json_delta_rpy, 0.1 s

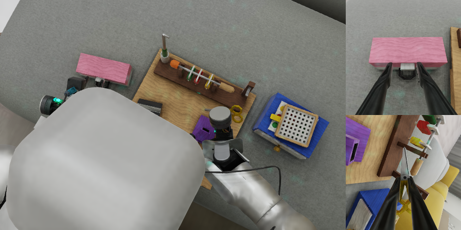R 292 -69 99, 69 31 -65, 49 46 74, 10. L 224 213 65, 84 20 -50, 27 -96 5, 32. Camera 114 -53 1007, 14 8 -99, 49 -87 0

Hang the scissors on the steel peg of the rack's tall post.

{"right": {"position": {"x": 2.1, "y": -1.2, "z": -1.2}, "rotation": {"roll": -0.7, "pitch": -0.3, "yaw": 0.8}, "grip": 0.00}, "left": {"grip": 0.80}}
